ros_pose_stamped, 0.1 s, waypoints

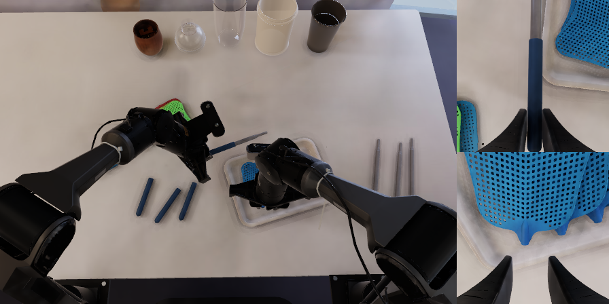R 201 -97 62, -9 -1 -100, -5 -100 1, 28. L 312 39 82, 12 -37 -92, -93 -37 2, 13. Camera 2 -7 858, 38 -1 -93, -1 -100 0
right_pose: {position: {x: 0.2014, y: -0.0970, z: 0.0621}, orientation: {x: 0.999, y: -0.025, z: -0.044, w: 0.006}}
right_gripper: {position: 0.0280}
left_pose: {position: {x: 0.3119, y: 0.0388, z: 0.0824}, orientation: {x: 0.812, y: -0.549, z: 0.157, w: 0.120}}
left_gripper: {position: 0.0134}

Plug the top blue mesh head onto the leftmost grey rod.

right_pose: {position: {x: 0.2064, y: -0.0920, z: 0.0381}, orientation: {x: 0.996, y: -0.038, z: -0.084, w: 0.002}}
right_gripper: {position: 0.0293}
left_pose: {position: {x: 0.3119, y: 0.0388, z: 0.0824}, orientation: {x: 0.814, y: -0.545, z: 0.162, w: 0.121}}
left_gripper: {position: 0.0000}
